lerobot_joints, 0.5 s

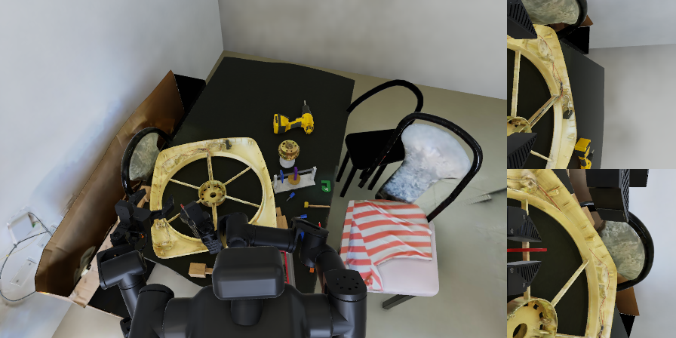R joints -50 -6 75 -101 -74 30 -57, 445 243 118, 68 52 -51, 59 -81 -4, 25. L joints 4 13 34 -143 9 63 -43, 481 329 220, 92 -28 -27, -29 -96 2, 108. Camera -105 -22 1185, 57 -1 -82, -4 -100 -2
{"right_j1.pos": -49.8, "right_j2.pos": -5.9, "right_j3.pos": 74.7, "right_j4.pos": -101.1, "right_j5.pos": -73.9, "right_j6.pos": 29.6, "right_j7.pos": -57.0, "right_grip.pos": 23, "left_j1.pos": 3.8, "left_j2.pos": 12.7, "left_j3.pos": 33.5, "left_j4.pos": -143.5, "left_j5.pos": 8.7, "left_j6.pos": 62.8, "left_j7.pos": -43.2, "left_grip.pos": 100}

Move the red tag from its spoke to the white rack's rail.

{"right_j1.pos": -50.6, "right_j2.pos": -4.8, "right_j3.pos": 75.0, "right_j4.pos": -98.2, "right_j5.pos": -74.0, "right_j6.pos": 29.7, "right_j7.pos": -55.2, "right_grip.pos": 25, "left_j1.pos": 3.8, "left_j2.pos": 12.7, "left_j3.pos": 33.5, "left_j4.pos": -143.5, "left_j5.pos": 8.7, "left_j6.pos": 62.8, "left_j7.pos": -43.2, "left_grip.pos": 100}
